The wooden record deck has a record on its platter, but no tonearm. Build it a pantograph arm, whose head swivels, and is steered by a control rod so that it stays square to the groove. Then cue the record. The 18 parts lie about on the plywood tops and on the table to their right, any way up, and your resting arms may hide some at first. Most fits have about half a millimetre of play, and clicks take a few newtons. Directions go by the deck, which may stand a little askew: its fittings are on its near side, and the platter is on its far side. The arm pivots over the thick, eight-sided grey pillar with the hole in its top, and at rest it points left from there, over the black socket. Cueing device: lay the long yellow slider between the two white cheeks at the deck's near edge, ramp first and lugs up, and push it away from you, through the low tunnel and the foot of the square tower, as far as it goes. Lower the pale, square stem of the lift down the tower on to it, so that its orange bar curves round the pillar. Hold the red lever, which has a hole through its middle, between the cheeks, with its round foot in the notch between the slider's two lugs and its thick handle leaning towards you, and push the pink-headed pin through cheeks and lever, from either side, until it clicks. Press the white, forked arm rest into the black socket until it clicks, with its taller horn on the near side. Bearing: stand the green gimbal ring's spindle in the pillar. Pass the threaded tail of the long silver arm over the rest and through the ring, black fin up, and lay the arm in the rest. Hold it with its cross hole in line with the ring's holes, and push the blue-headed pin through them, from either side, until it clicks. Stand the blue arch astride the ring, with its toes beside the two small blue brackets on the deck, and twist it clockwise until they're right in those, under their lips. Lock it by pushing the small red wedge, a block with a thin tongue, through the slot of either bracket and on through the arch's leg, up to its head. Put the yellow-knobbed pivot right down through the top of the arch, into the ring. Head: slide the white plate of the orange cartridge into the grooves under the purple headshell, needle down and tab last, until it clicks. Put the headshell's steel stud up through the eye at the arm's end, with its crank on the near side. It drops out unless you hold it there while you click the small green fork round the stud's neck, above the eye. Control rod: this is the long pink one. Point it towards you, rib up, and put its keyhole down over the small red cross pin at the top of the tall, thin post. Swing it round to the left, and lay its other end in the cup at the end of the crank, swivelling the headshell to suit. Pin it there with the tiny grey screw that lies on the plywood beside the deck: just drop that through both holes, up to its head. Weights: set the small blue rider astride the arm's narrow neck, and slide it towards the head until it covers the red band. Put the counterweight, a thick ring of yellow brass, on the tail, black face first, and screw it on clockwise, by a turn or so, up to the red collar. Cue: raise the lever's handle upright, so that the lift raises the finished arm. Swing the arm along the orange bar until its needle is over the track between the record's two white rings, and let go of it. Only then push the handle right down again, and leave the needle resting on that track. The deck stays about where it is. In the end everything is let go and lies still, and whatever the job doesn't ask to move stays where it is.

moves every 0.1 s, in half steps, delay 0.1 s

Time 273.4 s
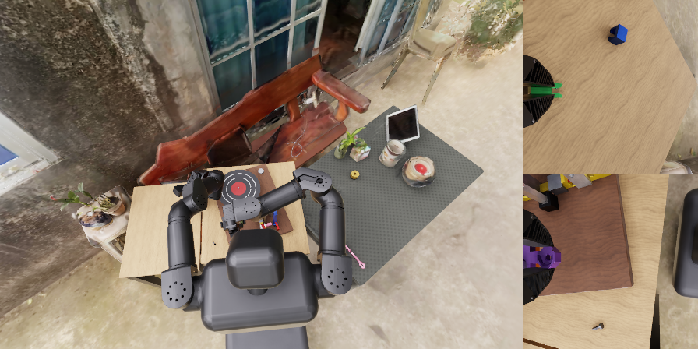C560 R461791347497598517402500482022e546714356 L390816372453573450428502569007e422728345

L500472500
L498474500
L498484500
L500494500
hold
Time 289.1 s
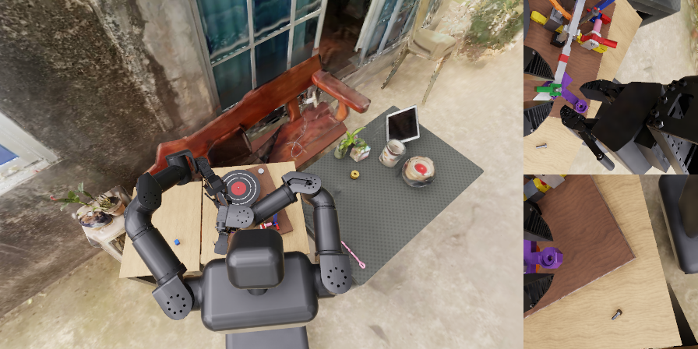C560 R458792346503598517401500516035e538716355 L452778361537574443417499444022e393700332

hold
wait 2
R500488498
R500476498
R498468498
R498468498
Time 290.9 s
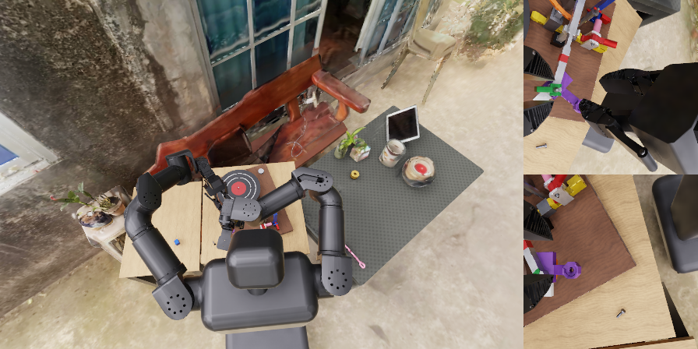C560 R464780345500599512402498519036e548711355 L452778361537574443417499444022e393700332

R589454491484508514500e633524481
R600454490488508515500e638524466
R606458485491506513500e638524452
R604464483495508510500e629520441
R597472480499508506500e609514435
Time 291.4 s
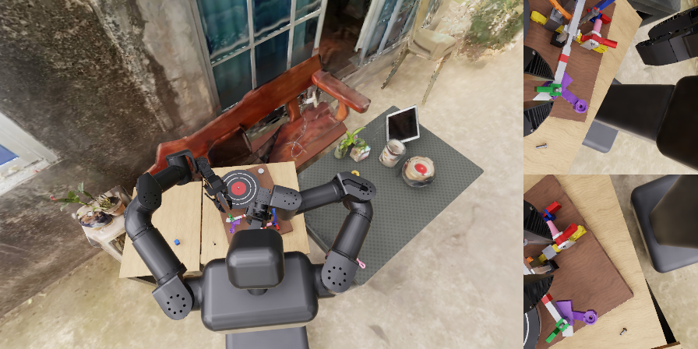C560 R488769343489599502404489526036e579716348 L452778361537574443417499444022e393700332

R583480478502506504500e591510437
R564488480e568506447
R540494486e540504466
R515498493e515502487
R502500496
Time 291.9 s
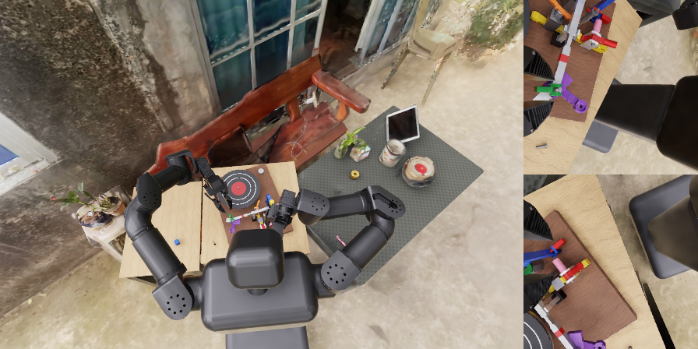C560 R505766339487599503405486530036e598718336 L452778361537574443417499444022e393700332

hold
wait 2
R500500502500502502500e502500498
R497500514506502505500e507502495
R493498529511502509500e511502489
R490498543517500514500e516502484
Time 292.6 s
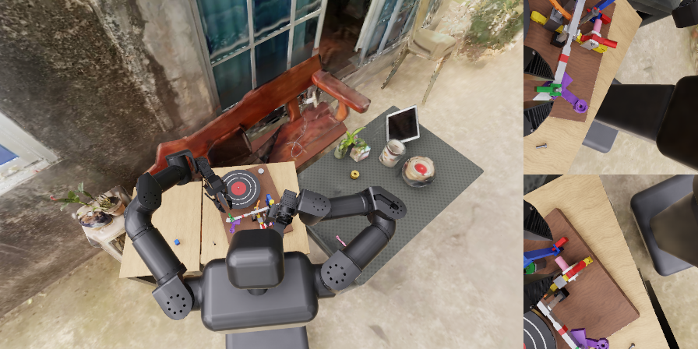C560 R504766341484599505406483530036e599719334 L452778361537574443417499444022e393700332

R488498557522500516500e522504478
R491496567526502517500e525504472
R494492574530500517500e528506467
R498490578536498518500e532506461
R506488579538496518500e535504453
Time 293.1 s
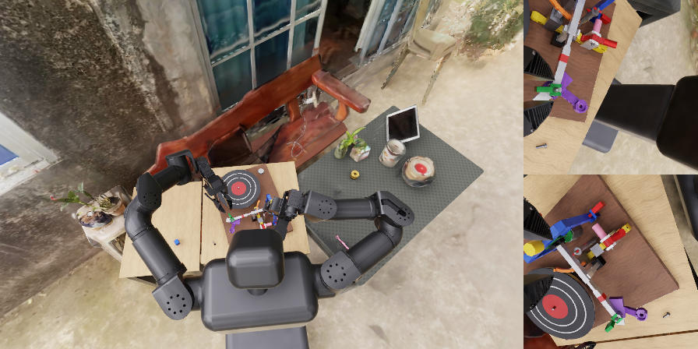C560 R501763357469590529410462521036e605719328 L452778361537574443417499444022e393700332

R515488574541492514500e538504448
R521490570541490510500e536502443
R528496559540486506500e534500441
R537502550540484500500e533498435
R546514537537482494500e531498433
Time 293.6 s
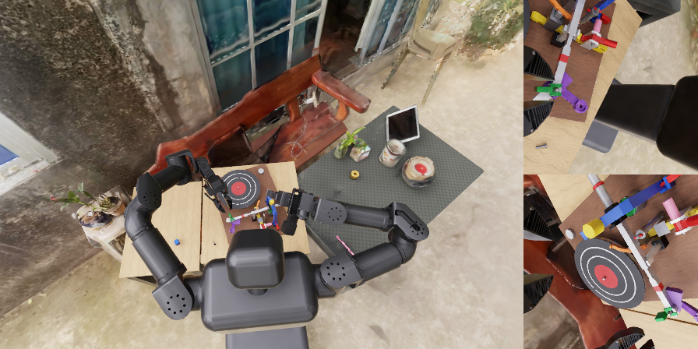C560 R504759375454569556414449493036e614720314 L452778361537574443417499444022e393700332

R552528521533478487500e527496428
R561542508528476483500e526492426
R571558493520474478500e522490424
R582574482515474473500e518488423
R594586469507476469500e512486425
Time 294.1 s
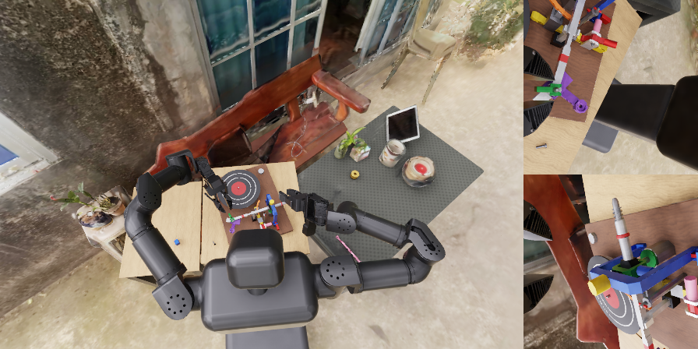C560 R520770377448559562415470457036e620717293 L452778361537574443417499444022e393700332

R605596456499478466500e508482426
R616600446494480465500e504482426
R626602432486482464500e499480428
R633598423479486466500e497480433
R639590418477490466500e494478437
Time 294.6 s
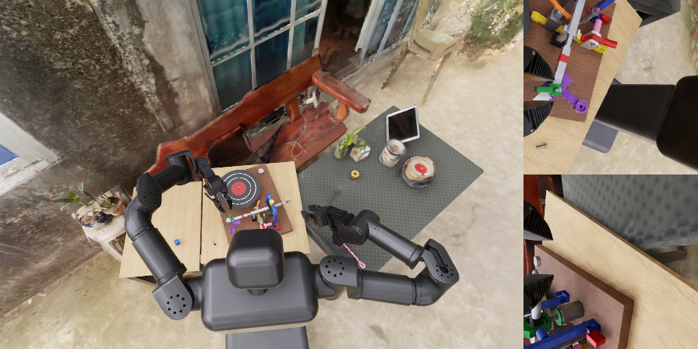C560 R545792364456575549419491442036e622713277 L452778361537574443417499444022e393700332

R642580410473492467500e492478441
R636566405471496471500e489480447
R628552407473500473500e489482451
R618542410474502475500e487482454
R603530416476504479500e488484463
